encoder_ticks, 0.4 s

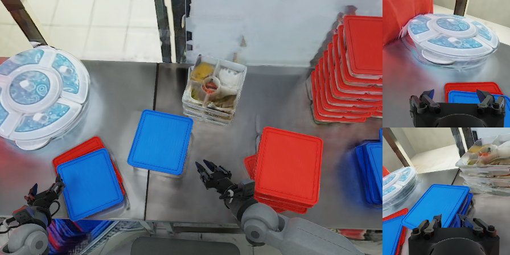R joints 0 21 -58 132 102 -4 33, 459 -43 209, 66 55 -51, 41 -84 -36, 31. L joints -22 18 91 -127 -98 -10 -37, 382 480 142, 76 28 -58, 44 -88 17, 85. Camera 117 -35 1261, 41 3 -91, 7 -100 0
2051,2291,1390,3554,3205,2006,2419,31,1803,2254,3086,601,931,1936,1624,85

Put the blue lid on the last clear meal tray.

2061,2407,1336,3510,3157,2011,2434,30,1803,2254,3086,601,931,1936,1624,86
